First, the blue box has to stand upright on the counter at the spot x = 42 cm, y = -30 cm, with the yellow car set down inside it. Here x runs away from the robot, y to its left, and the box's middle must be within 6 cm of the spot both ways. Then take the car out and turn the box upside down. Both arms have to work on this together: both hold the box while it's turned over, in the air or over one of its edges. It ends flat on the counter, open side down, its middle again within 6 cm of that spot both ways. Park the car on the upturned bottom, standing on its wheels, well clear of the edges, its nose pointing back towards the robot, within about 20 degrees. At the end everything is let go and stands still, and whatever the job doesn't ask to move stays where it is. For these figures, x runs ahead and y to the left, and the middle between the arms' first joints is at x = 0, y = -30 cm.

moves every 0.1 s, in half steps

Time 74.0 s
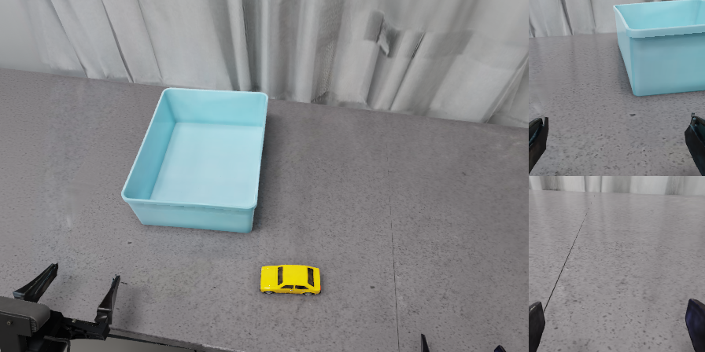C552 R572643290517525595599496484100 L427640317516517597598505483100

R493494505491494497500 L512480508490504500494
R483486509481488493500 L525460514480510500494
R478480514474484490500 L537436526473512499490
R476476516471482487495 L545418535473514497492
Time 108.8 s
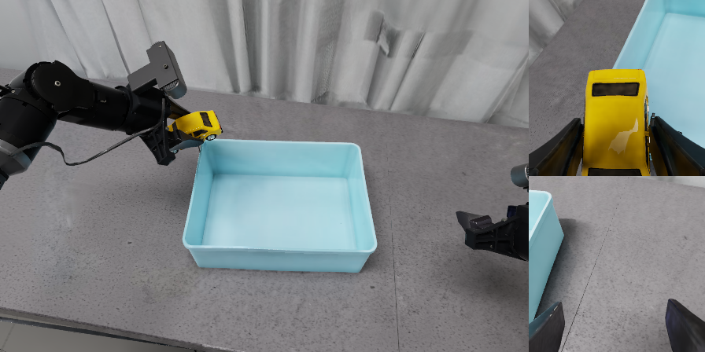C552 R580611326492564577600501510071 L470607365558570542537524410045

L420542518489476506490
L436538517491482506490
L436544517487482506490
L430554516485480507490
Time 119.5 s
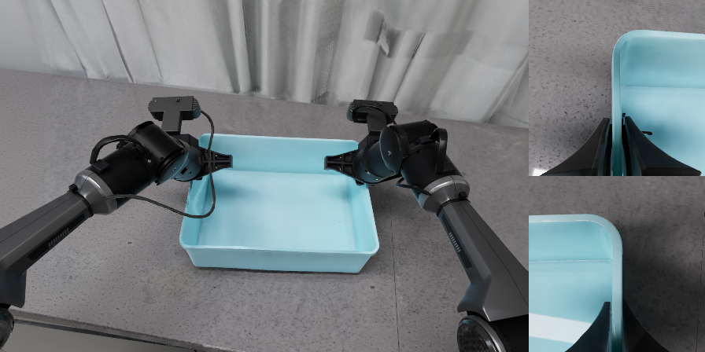C552 R545636365497587549600506496003 L470631367509580559600492495004

R519372539556494494498 L516388520538496497500
R521384549560492494498 L518406523538494495500
R523394559561490491498 L519420529536494496500
R524394565563490491498 L522422535536494496500
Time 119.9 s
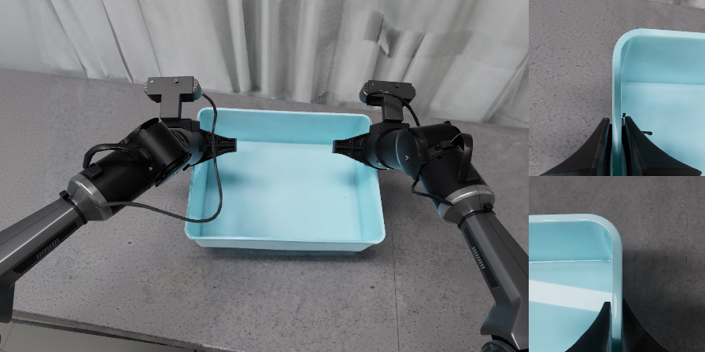C552 R547624370495573568600507499003 L472619370507569572600494496004

R522390569566490493498 L521418541538496495500
R523390571568490492498 L522418547538496497500
R518396570568494492498 L517426552536498498500
R514396567570496492498 L513432552534498498500
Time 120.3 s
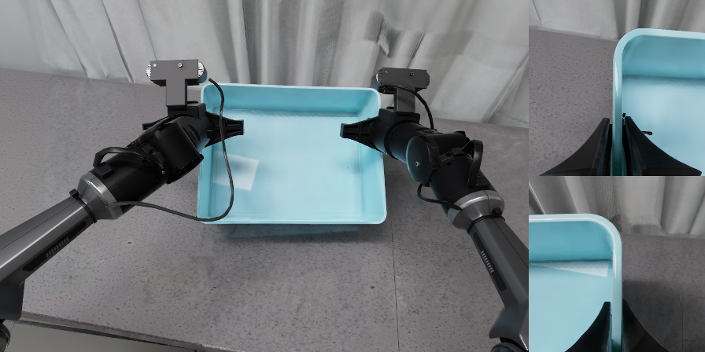C552 R549616380493554584600509503003 L475610376506556582600494497004

R507402564570496492498 L507438554533500500500
R503406562571496490498 L503442554533502500500
R500412559572496491498 L501448555531502501500
R500414555572498491498 L501450551530502499500
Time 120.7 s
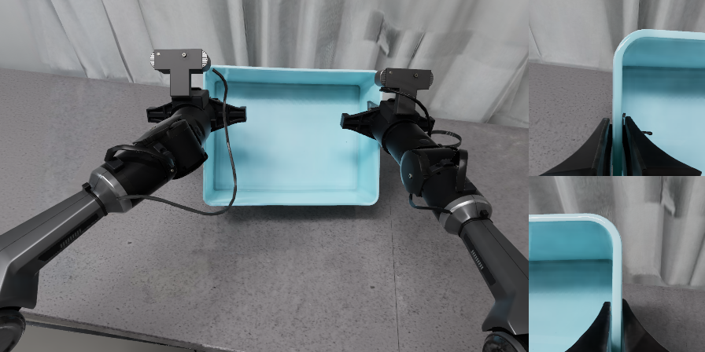C552 R550612388493530595600508505003 L475607384506546589600497495004

R498416547574498491498 L500454545528502499500
R499416539573498489498 L499454541528502499500
R499418529575500489498 L499460531526502499500
R498422521575500489498 L498466525524500500500
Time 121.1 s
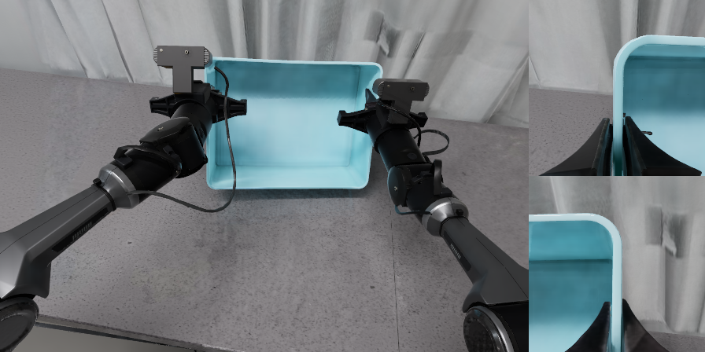C552 R550610396493504600599508506003 L475605390507536593600499493004

R497434509575500489498 L497476515520500500500
R497444496576502491498 L497486507518500501500
R498458486565502491498 L496500499516500499500
R497472482555502490498 L495506495514498500500
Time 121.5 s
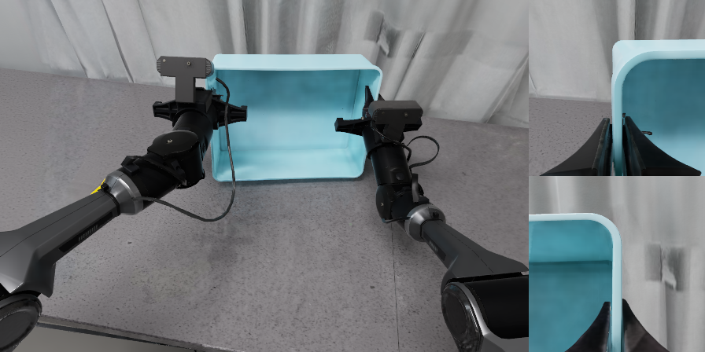C552 R551610397494477597600504507003 L476609392509530595600499491004

R497482480543500492498 L495508493510498500500
R495486483534498496498 L493502495509496503500
R494492487524498496498 L491502495507494503500
R492498491516498497498 L489506496506494501500
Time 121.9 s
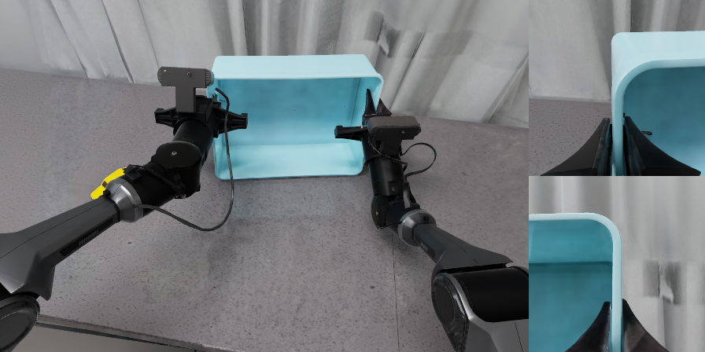C552 R551611396495465593600503507003 L476611391511528596599499489003

R493502493511498496498 L489510498504494501500
R493504493510498496498 L489512498504492501500
R493504495510498496498 L489508498502492502500
R491502497508498497498 L490508500502492502500
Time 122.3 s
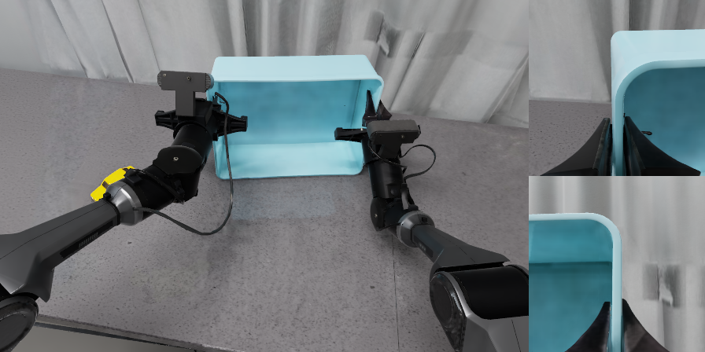C552 R551611395495462592600502507003 L476611391511526596599499488003

R491502497506498497520 L488506500502492502500
R491502497506498497520 L488506500502492502500
R491498497506498497513 L488504500503492504500
R492470491514498498500 L488504500501492504500
